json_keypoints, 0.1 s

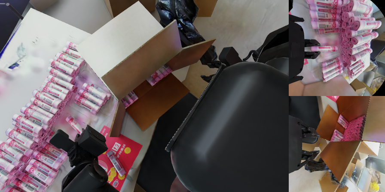R 98 -298 152, 64 3 -77, 6 -100 1, 49. L 394 188 51, 53 -22 -82, -18 -97 14, 23. Camera 171 50 946, 10 -16 -98, -84 -55 0
{"right": {"points": [21.5, -302.0, 244.0, 96.2, -263.2, 151.7, 100.5, -332.5, 152.2]}, "left": {"points": [331.0, 213.9, 149.6, 390.3, 167.0, 54.0, 398.0, 208.9, 47.9]}}

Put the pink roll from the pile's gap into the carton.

{"right": {"points": [21.8, -302.0, 244.1, 96.4, -263.0, 151.8, 100.8, -332.6, 152.2]}, "left": {"points": [333.1, 214.5, 162.6, 395.6, 175.1, 67.0, 400.5, 201.9, 63.1]}}
